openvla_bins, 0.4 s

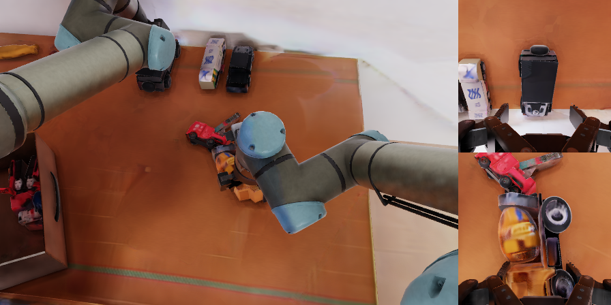R 44 67 915, -2 30 95, 95 -28 11, 78. L -215 -289 1017, 10 15 98, -99 -10 11, 86. Camera 856, -5 -52 -85

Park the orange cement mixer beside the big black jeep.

128 128 128 127 129 128 109 128 128 128 128 128 128 249
